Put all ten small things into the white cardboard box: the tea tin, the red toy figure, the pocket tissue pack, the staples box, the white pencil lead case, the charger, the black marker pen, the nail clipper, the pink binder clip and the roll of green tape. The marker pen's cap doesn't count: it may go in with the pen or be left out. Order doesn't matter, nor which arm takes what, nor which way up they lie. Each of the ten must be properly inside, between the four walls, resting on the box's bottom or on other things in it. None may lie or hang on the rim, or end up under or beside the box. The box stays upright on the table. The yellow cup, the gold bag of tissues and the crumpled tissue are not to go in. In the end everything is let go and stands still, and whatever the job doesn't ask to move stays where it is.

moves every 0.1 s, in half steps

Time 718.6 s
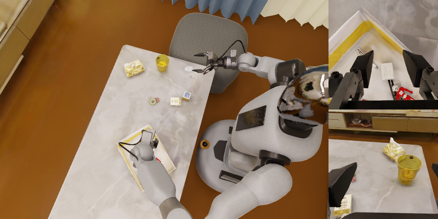C571 R541774414405527514515501599099e695740368 L486801309512590543597498477044e516689210

L545500565507504494500
L546506561505502497500
L548512560505502497505
L552514559505504497505
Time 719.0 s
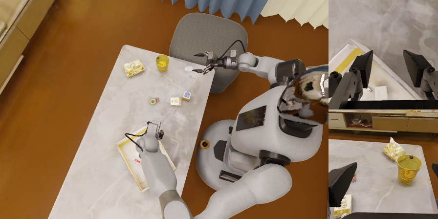C571 R541774414405527514515501599099e695740368 L494802322514588546597498475046e514692215

L550516558505504497507
L552518557505504497505e490534525
L551522555503502497506e490536527
L554522557503502497500
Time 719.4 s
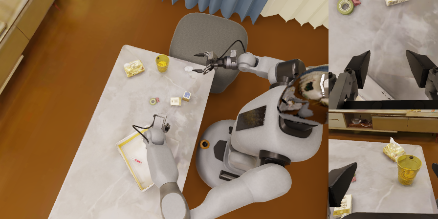C571 R541774414405527514515501599099e695740368 L501805332515586549597498474053e512696220

L554520557503504497505
L551522553
L551522553503502497506
L551522553
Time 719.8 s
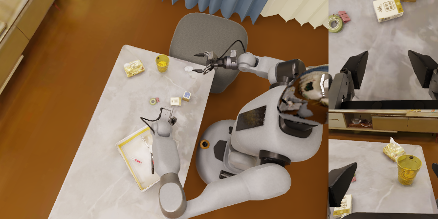C571 R541774414405527514515501599099e695740368 L511809345517585550596498472060e510702229

L550524551501502498505
L549524554
L546524552500502500500
L548524552e494514557
